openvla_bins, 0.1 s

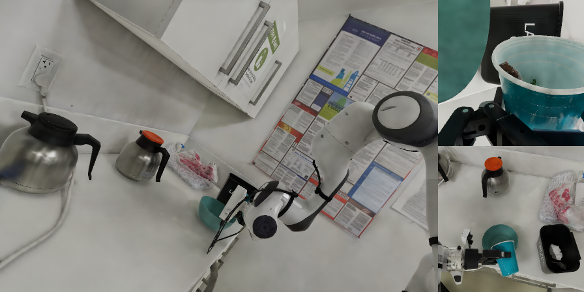R 119 248 1015, -4 6 100, 52 -85 7, 76. Camera 425, 53 -83 -14

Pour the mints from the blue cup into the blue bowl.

125 126 128 128 127 115 218
